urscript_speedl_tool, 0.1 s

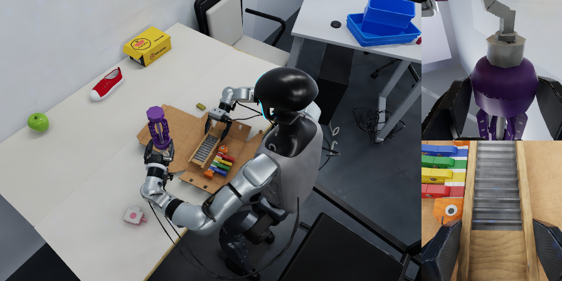R 15 914 691, -35 63 -69, -89 1 46, 62. L -156 762 554, 9 -10 99, -100 2 9, 57. Camera 958, 0 81 59, 100 0 0

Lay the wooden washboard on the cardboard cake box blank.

speedl(in_tool([-0.021, -0.007, 0.019, 0.00, 0.00, 0.00]), a=5) # right
rq_move(113) # right
speedl(in_tool([0.000, 0.000, 0.000, 0.00, 0.00, 0.00]), a=5) # left
rq_move(129) # left
